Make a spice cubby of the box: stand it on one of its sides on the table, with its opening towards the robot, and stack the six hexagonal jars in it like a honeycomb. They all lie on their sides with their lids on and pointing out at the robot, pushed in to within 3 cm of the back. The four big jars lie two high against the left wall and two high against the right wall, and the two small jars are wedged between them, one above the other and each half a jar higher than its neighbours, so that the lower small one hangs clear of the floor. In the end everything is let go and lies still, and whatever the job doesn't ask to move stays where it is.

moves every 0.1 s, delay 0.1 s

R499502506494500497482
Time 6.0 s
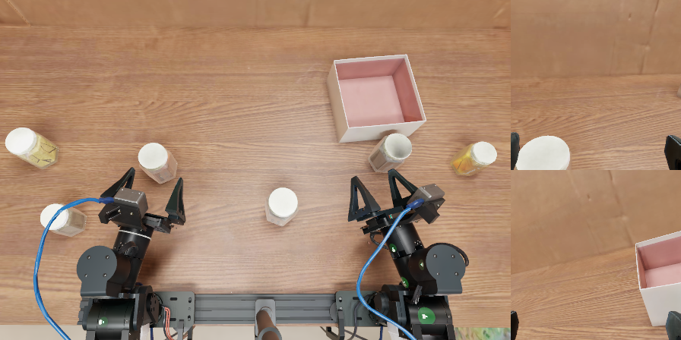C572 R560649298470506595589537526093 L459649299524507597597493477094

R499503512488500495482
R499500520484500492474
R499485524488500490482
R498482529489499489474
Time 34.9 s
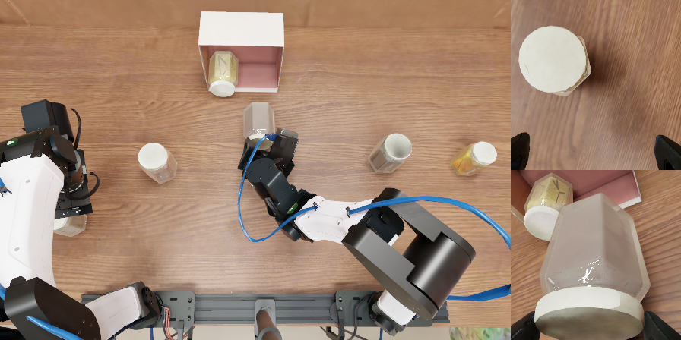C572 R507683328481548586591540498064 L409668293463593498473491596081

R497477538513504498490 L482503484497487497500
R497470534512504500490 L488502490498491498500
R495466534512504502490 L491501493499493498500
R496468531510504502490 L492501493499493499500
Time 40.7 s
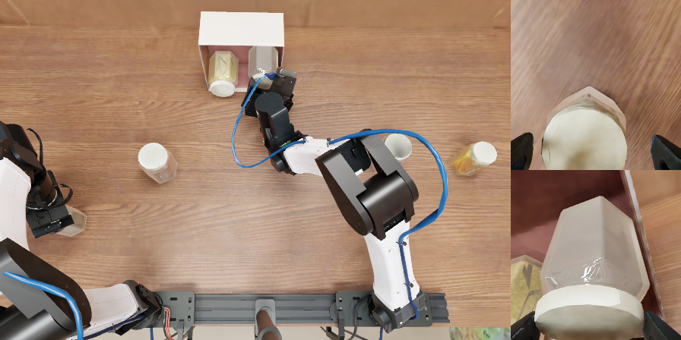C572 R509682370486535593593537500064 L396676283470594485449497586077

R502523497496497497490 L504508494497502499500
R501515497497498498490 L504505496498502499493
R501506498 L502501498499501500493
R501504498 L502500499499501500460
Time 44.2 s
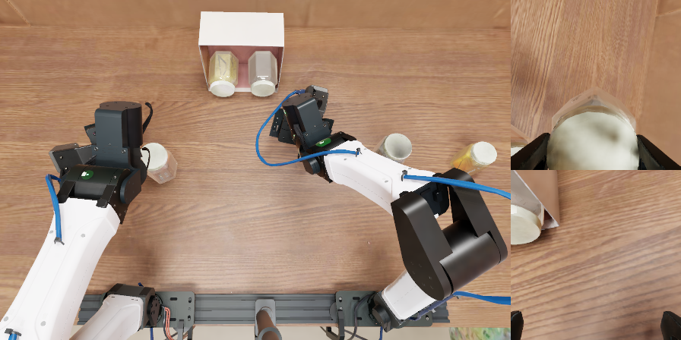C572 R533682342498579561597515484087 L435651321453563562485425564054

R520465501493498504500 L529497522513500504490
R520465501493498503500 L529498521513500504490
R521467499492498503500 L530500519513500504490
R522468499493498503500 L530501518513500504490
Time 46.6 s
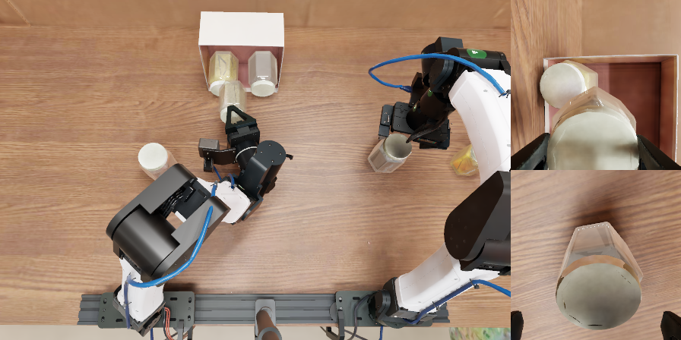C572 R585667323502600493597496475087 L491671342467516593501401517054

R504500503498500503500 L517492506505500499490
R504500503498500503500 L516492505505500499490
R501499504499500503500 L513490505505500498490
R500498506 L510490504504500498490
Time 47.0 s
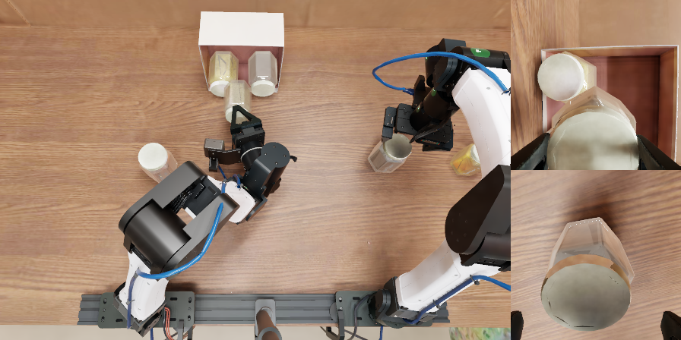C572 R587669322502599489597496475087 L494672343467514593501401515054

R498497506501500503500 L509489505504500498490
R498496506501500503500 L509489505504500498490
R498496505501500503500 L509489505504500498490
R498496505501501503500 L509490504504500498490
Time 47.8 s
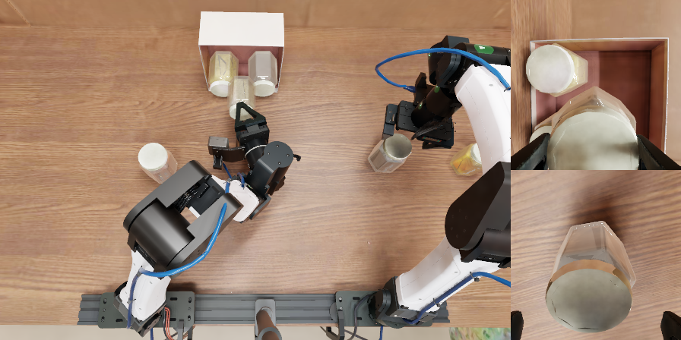C572 R586668323499599490597499475087 L496670344467511594500401512054

hold
hold
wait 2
L500500507505501499490
L500499513511502498490
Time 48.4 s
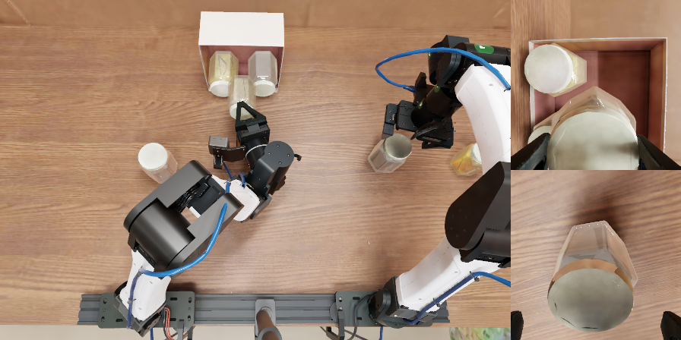C572 R586668323499599490597499475087 L497669344467508594497400508054

L499508522506502503490
L498517529499503508490
L496513535499503507490
L497505537501503504490
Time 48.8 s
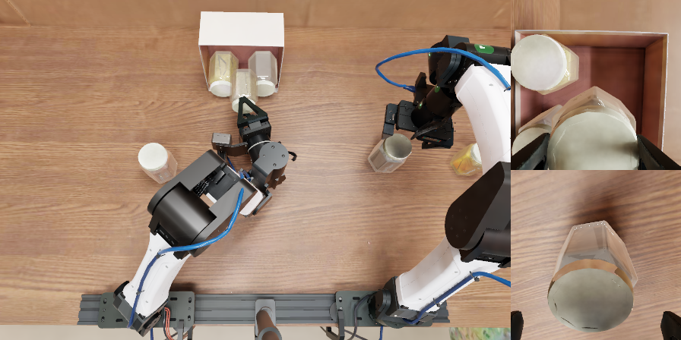C572 R586668323499599490597499475087 L497672353466502594499400501054

R500503500500506500500 L499503536502504503490
R499506500500511500500 L500503534502504502490
R499506499500511500500 L500503526501504502490
R498510498499510500500 L499503522501504501490
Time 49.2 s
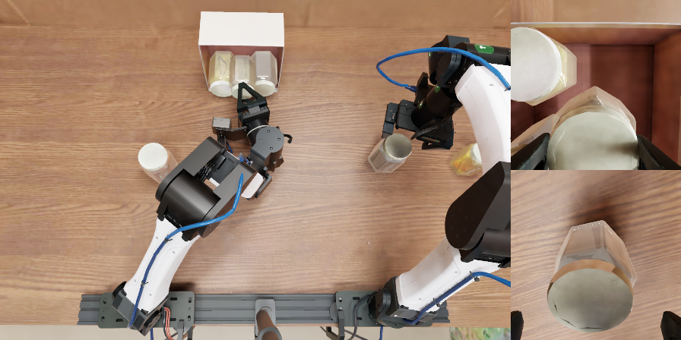C572 R586668324499600490595498468087 L497673361466499594500400499054

R498513496499509501500 L499503521501504501490
R497515494498508501500 L499504521500504501490
R497515492497506501500 L498504519500503501490
R497515492497504501500 L498503516500503501490
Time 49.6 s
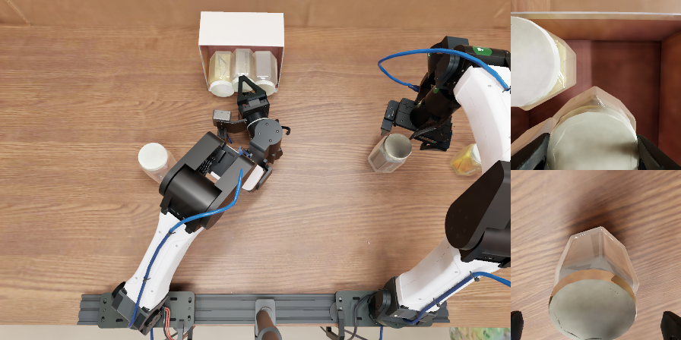C572 R586669325498600492592499461087 L497674366467498594500400498054

R497516492498502501500 L498504515
R497517492497501501500 L497504514499503501490
R497517491497500501500 L496504514499502500490
R497514492 L497503512
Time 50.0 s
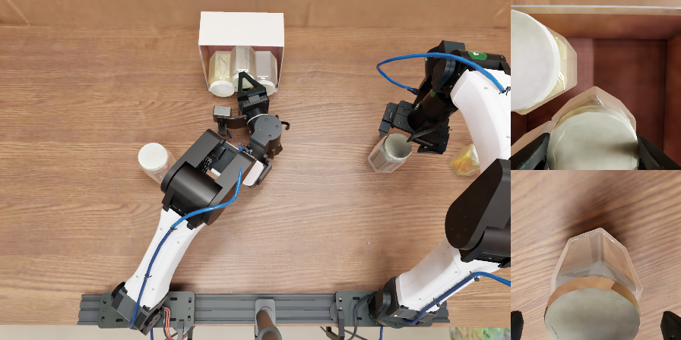C572 R586672325498600492591499459087 L496675368467498594500400498054

R497512491497500501500 L497502509
R497510492 L497502507
R497509493 L497502507
R497509493 L497502507
R497509493 L497502507
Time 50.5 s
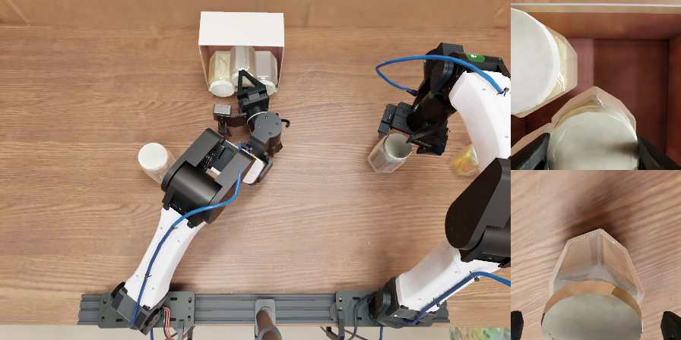C572 R586674324498600491591498459087 L496675370467498594501400498054

R498506494498500501490 L498501505
R498503497499500501490 L500501503
R499500499500500500460 L502501501
R499499500500500500460
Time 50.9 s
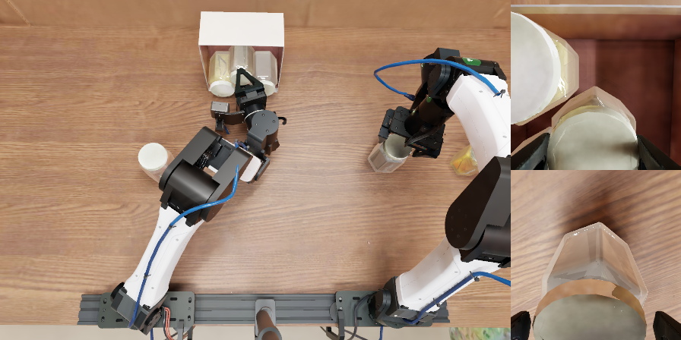C572 R586675323497599490591499459064 L496675371468498595500400498054

R500499500500500500460
R500499500500499500460
R500499500500499500460
hold
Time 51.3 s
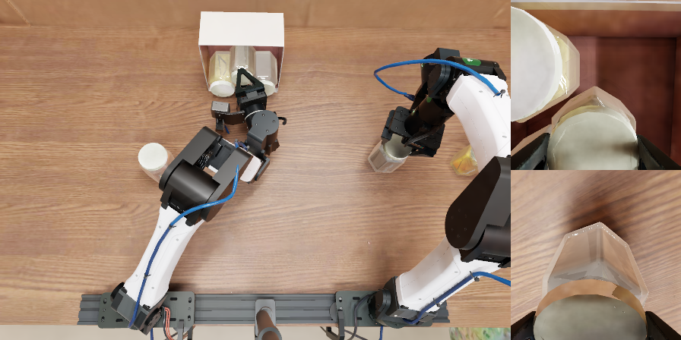C572 R586675323497599490591499459064 L496676371469498595500400498054

L500506500
L500511500
L500515500
L500513499500501499490
L500506499
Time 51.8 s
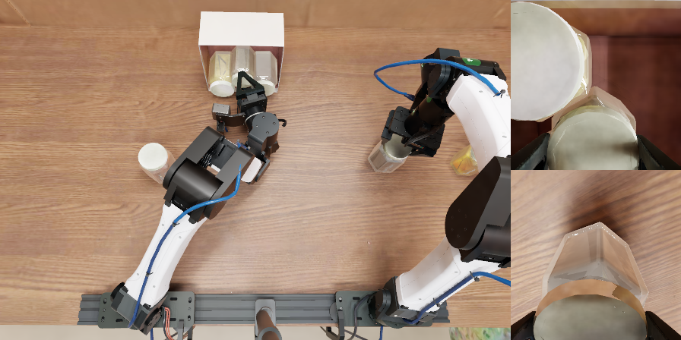C572 R586675323497599490591499459064 L496679371469499595500400498054

L500505499
L500505499
L500505499
L499502499499500501523
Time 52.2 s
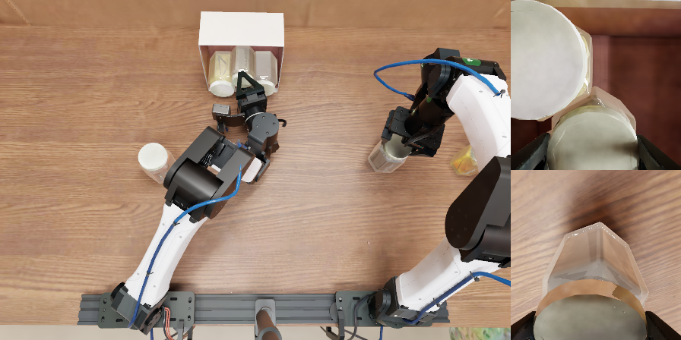C572 R586675323497599490591499459064 L496679371469499595499400498054

L499500499499500501523
L499500499499500501520
hold
L503499487
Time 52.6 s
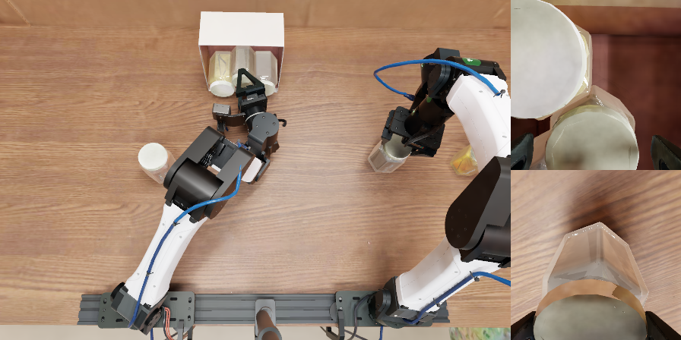C572 R586675323497599490591499459064 L496679371469498595499400498076

L507499475499501501500
R498488501504500499490 L503498464496501501500
R496478502507500499490 L504494457492503502500
R489472505514500497490 L496485461488504501500
R482466508522500496490 L488482466484504500500
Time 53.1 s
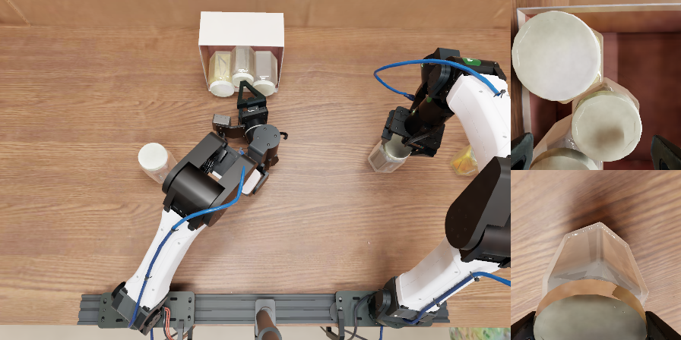C572 R585674323497600492591499459064 L497681361473507596503400508076

R471467509527499496490 L483481471483505498509
R464473508527500497490 L483482474483507496509
R461482507524501498490 L482485477482508495509
R461486507523502498490 L478487479481508495505
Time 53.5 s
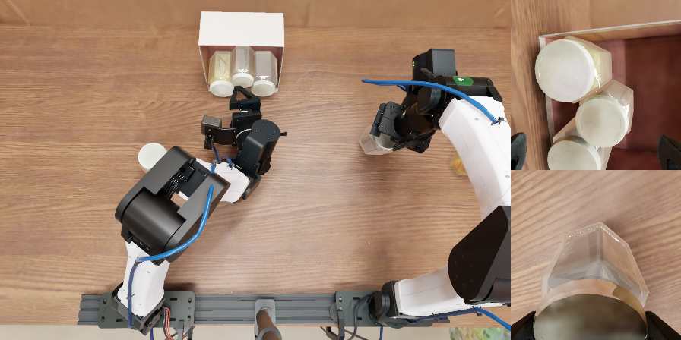C572 R574667328499598522593509465064 L492676353479530593507405532087

R462487508523503498490 L477487479480508494500
R463486508524503498490 L478488478480509495500
R464485508524504498490 L479489477479509495500
R466485508524504498490 L479490477479509495500
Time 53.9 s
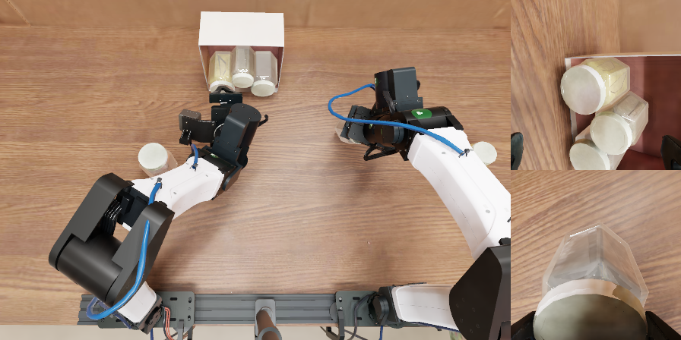C572 R559668331499590544595515471064 L483672347485553583508417555089

R467484508525505499490 L481486479480509494500
R468483508525505499490 L483479483482510493500
R468482508525506499490 L484476483482511494500
R469482509526506500490 L483478482481512495500
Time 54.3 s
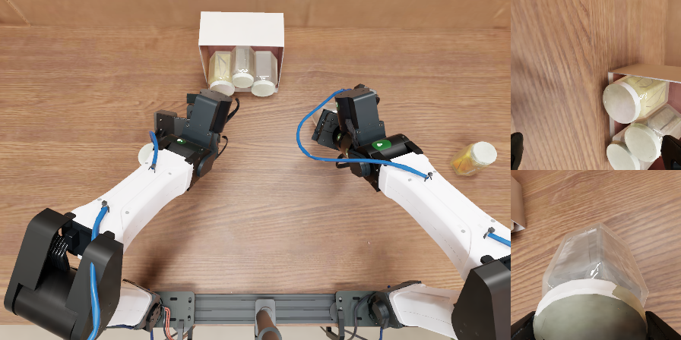C572 R545668334497577564595521479064 L473670338492575565507435576089

R470482509526506500490 L483480481481512495500
R472486507525507500490 L482481480481512495500
R472492506523507499490 L482482479482513495500
R472495504522507499490 L481483479482513495500
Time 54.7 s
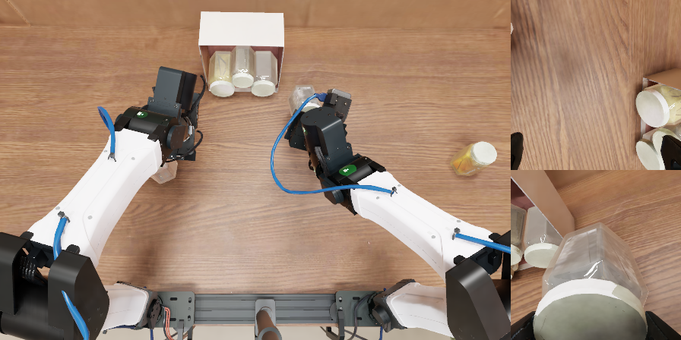C572 R530665338494556582595529487064 L465666331500590543510457590089

R472494503522507499490 L479489479482514495500
R472492502523507500490 L478495479481514495500
R487492501516508499490 L487502486486512496500
R490493499514508498490 L488507488487512496500
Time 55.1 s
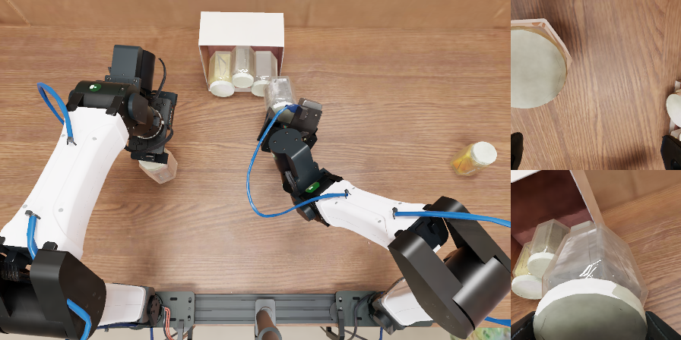C572 R517666339492538592594533494064 L456662324508597523515476596089

R490489501515507499490 L488509486487511496500
R485487500516506500490 L484510485486510497500
R486489499513505499490 L487511488489509497500
R489487500512505500490 L490511492492509498500
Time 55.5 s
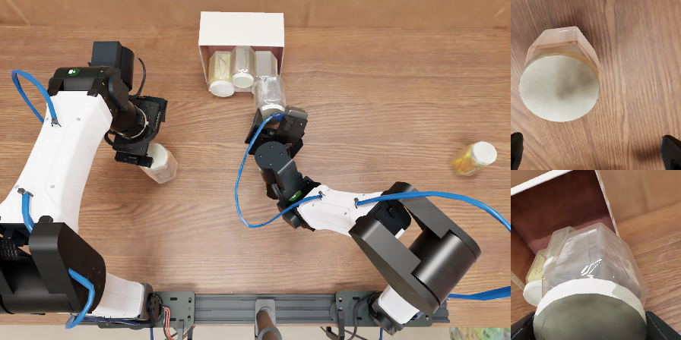C572 R512667339494526596595532497064 L451664320514599509520488597089

R491483501511505501490 L492511492493508498500
R492480502511505503490 L493510492493507499500
R491479503510504504490 L494509493494506499500
R490477504510504504490 L494508493494505499500
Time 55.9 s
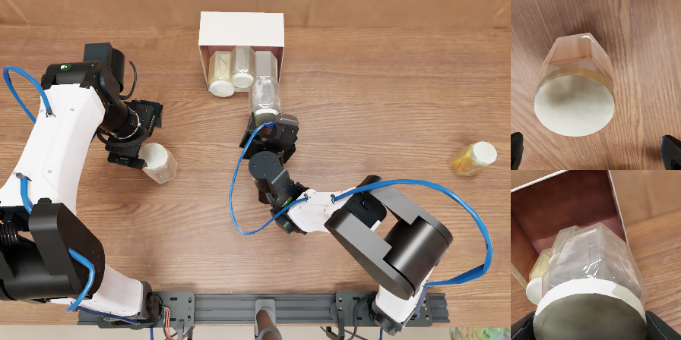C572 R510669339496521598595531498064 L449667319516599502524494597089

R489477504510504504490 L494508493494505499500
R488476503510504505490 L494508493494504499500
R491477503508503505490 L496507494496504499500
R494478502507503505490 L497505495497503500500
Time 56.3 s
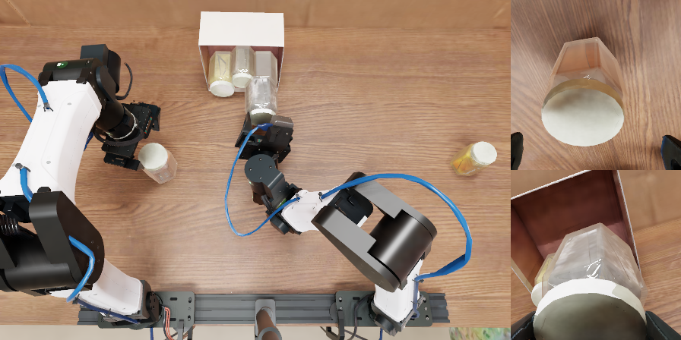C572 R507669339496517599595530499064 L447669318517598498526497597089

R496477503507503506490 L499503495498503500500
R496478503506503506490 L499503495497502500500
R496479502506503505490 L499503495497502500500
R496478502506503505490 L499503495497502500500
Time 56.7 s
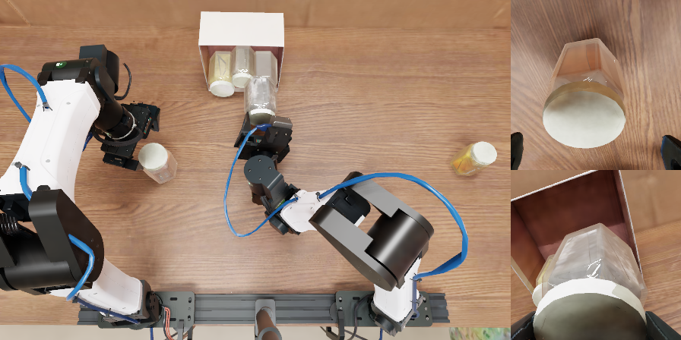C572 R507668339497515599595530499064 L447669318518598497527498596089

R496481502505502505490 L499503496
R498488501503501503490 L499502497
R500492500 L499502498
R500494500 L499502498
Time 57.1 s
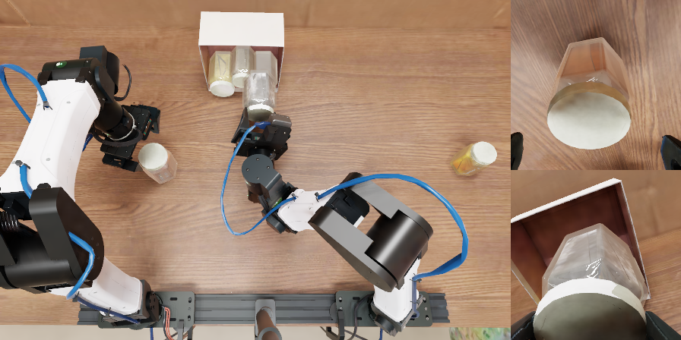C572 R506665340498511599594533498064 L447669317518598496528499596089

R499495500
R499495500
R499496500
R499496500
R499496500
R499496500
R499496500
R499496500
R499497500
hold
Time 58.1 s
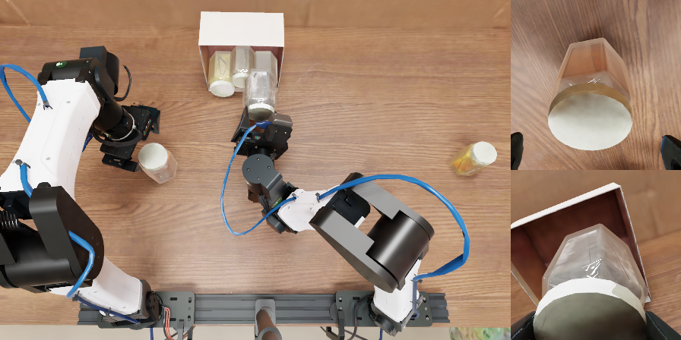C572 R506663340498510599594534498064 L447669317518598496528499596089

hold
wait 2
R499500510500499500490
R499499521501497499490
R501502530
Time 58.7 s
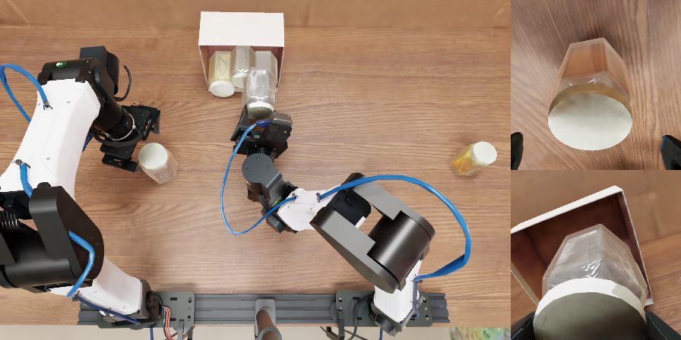C572 R505661341497508600593536500064 L447669317518598496528499596089

R504511536498499497490
R507519538496501495490
R505525537495500495490
R504523536496500496490
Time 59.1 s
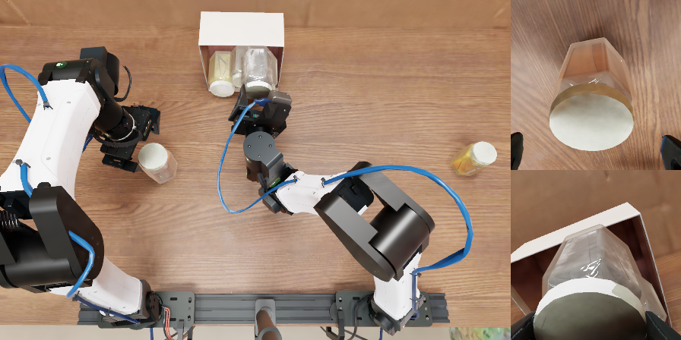C572 R505656353497505600593537501064 L447669317518598495528499596089

R505525538496499496490
R506528537495499495490
R507531536494499495490
R509531532495500496490
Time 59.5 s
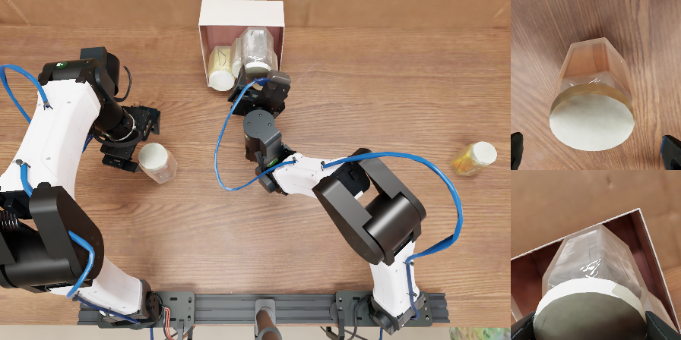C572 R504657362497506600593537501064 L447669317518598495528499596089

R511525529497501497490
R511519521
R511522513
R511530508
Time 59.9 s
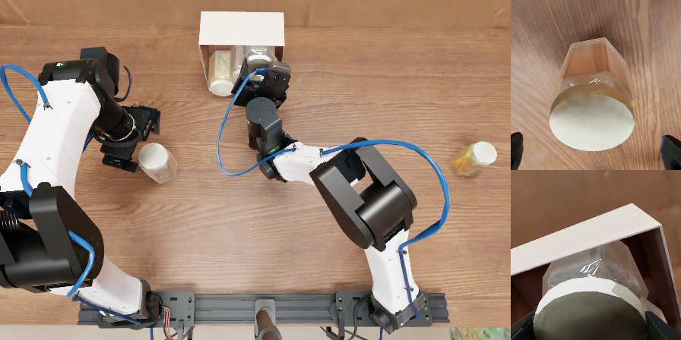C572 R506660368497506600593536501064 L447669317518598495528499596089

R511534507497501498490
R512536506496501497490 L502503500500507501500
R512536505496501497490 L503507499500514501500
R511531504496501497490 L504512498500515501500
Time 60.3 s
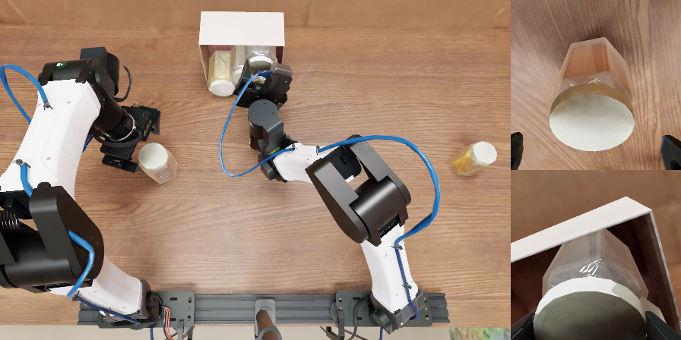C572 R507663369497505600593537501064 L447670317518598495531499595089

R510529504496501497490 L503516499500513501500
R510527503496501497514 L503515500500509501500
R510526503496501497513 L503513502501506501500
R510526503496501497511 L503510502501505501500
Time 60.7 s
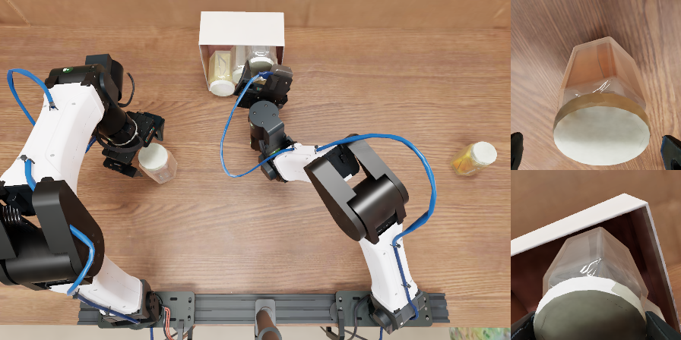C572 R507662369497503600592538502076 L447674315518598492538500592089

R509530503494501496500 L504507503501504501500
R503528490494500496500 L504505503501504501500
R496523478494499496500 L503504504501503502500
R496517465493500498500 L504503504501503501500
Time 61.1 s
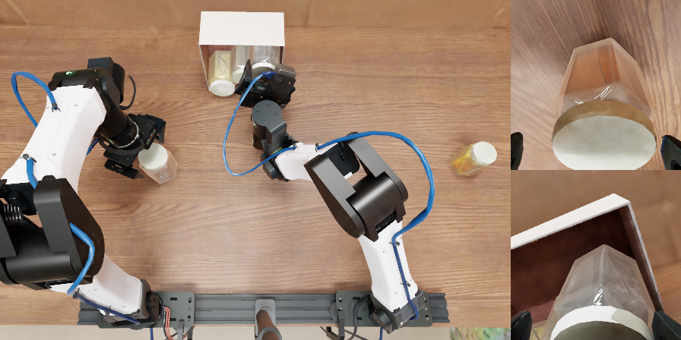C572 R509666369498506600593536499076 L447675315518598492539501592089

R498510456493502499500 L503503504501503502500
R509498456490506504500 L503503504502503501500
R523492460487511507500 L502502503501503501500
R538491469487515510500
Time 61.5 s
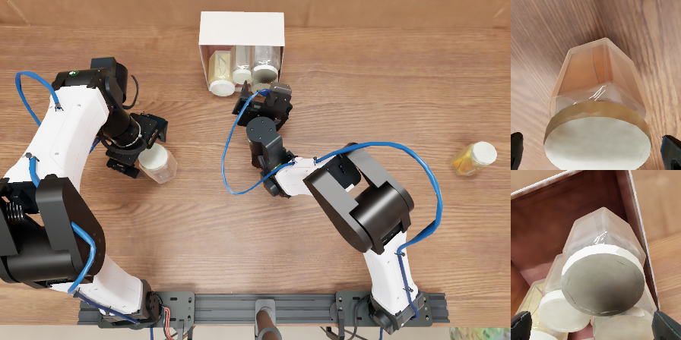C572 R509670357499519598594533494076 L448676315518598492540500591089

R545493474489517512500
R548499478490516511500 L500500501501501501494
R550502480490516510500 L500499501501500500494
R553502484490516509500 L500499501501500500492
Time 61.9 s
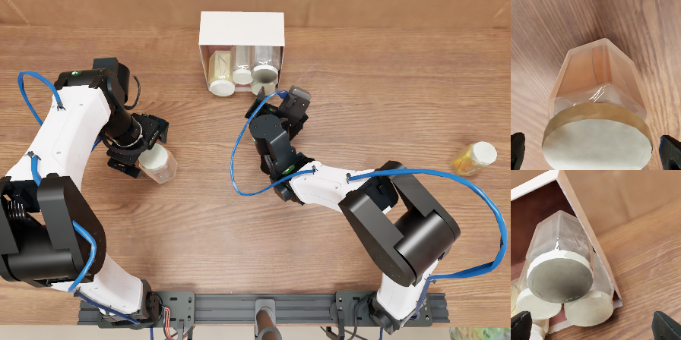C572 R520667351509533594590538478076 L448676316517598492542500591084

R553501484491516509500 L500500500500500500495
R551500484491515509500 L500500500500500500460
R550503484491514508500 L500500500500500500460
R548504484491513509500 L500500499500500500460
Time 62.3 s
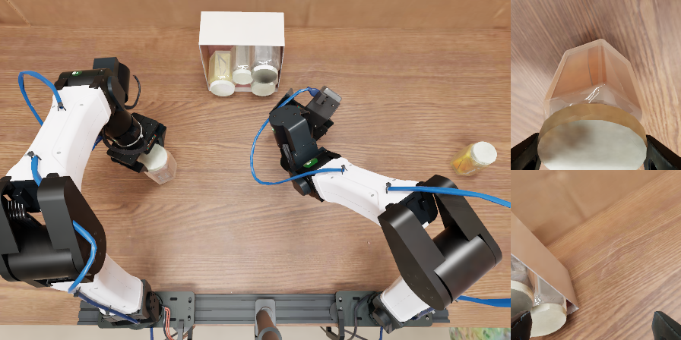C572 R536666349520544587583539460076 L448676316517598492542500591064

R547506483490513508500 L500500499500500500460
R546506482490513508500 L501490500503500501460
R545505483491512508500 L501480500506501501490
R544503484491512508500 L504474503513502503490
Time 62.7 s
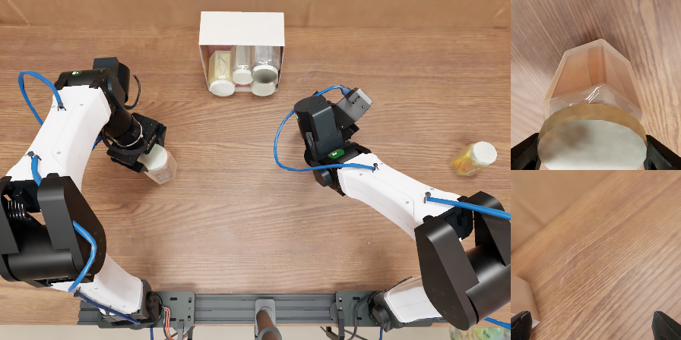C572 R550667345528556578575538445076 L448676316516598492542500591064

R543503484491512508500 L507468508522504505490
R541502485491512508500 L511468513527505505490
R540498488492512508500 L514472514527505505490
R539493490494512508500 L515479513525504505490
